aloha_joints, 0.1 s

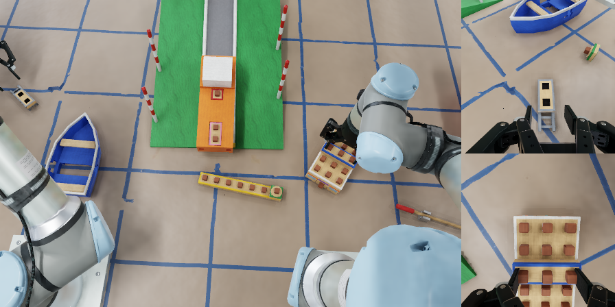R joints 76 -96 137 -129 -90 16, 365 -325 68, -3 2 -100, -50 -86 0, 78. L joints -51 -131 -73 -101 84 171, 537 606 60, -38 -46 -80, -77 64 0, 51. Camera -4 -44 900, 39 1 -92, 5 -100 1
[-0.887, -2.289, -1.266, -1.769, 1.465, 2.978, 0.59, 1.325, -1.677, 2.392, -2.251, -1.564, 0.274, 0.89]

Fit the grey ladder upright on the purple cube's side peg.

[-0.886, -2.287, -1.290, -1.753, 1.460, 2.974, 0.59, 1.325, -1.674, 2.396, -2.252, -1.564, 0.275, 0.43]
